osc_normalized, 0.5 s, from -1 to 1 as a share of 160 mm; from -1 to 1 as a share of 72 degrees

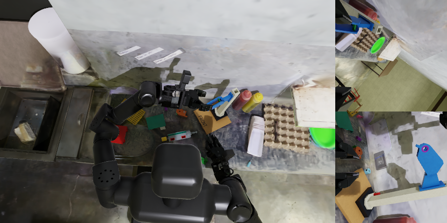R 310 -212 166, 94 26 -23, 19 -94 -30, 25. L 417 -158 437, 5 -98 -17, -81 -14 57, 107. Camera 37 29 1284, 34 2 -94, 8 -100 1

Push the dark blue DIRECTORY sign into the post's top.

[0.006, -0.183, 0.102, -0.143, -0.046, -0.067, 0.53, 0.000, 0.000, 0.000, 0.000, 0.000, 0.000, -1.00]
